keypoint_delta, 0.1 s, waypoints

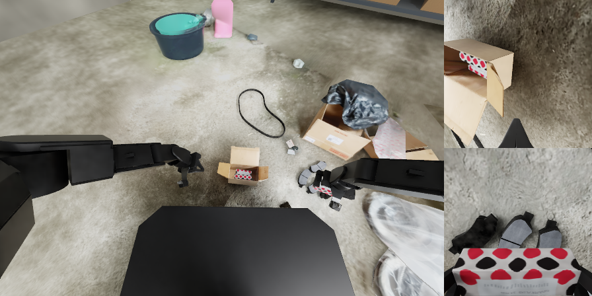R 425 634 178, 7 100 4, -90 4 44, 87. L -103 617 260, 58 82 -3, -82 58 3, 0. Base. Camera 773, -2 86 52, 100 2 0

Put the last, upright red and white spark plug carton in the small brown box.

R409478548497502516496500491 L501499501498501499498501499 B500500501
